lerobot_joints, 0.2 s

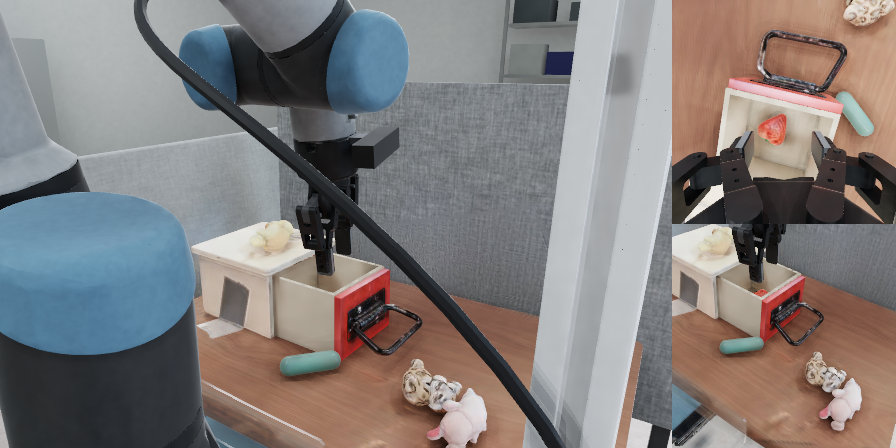R joints -192 -101 143 -140 -89 69, 362 63 122, 12 -1 -99, -98 -16 -12, 51. Camera -158 -280 354, 80 52 -30, 55 -84 0
{"j1.pos": -191.9, "j2.pos": -100.6, "j3.pos": 143.0, "j4.pos": -139.7, "j5.pos": -89.3, "j6.pos": 68.7, "grip.pos": 60}

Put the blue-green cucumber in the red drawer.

{"j1.pos": -194.6, "j2.pos": -105.8, "j3.pos": 146.1, "j4.pos": -136.0, "j5.pos": -89.7, "j6.pos": 48.5, "grip.pos": 61}
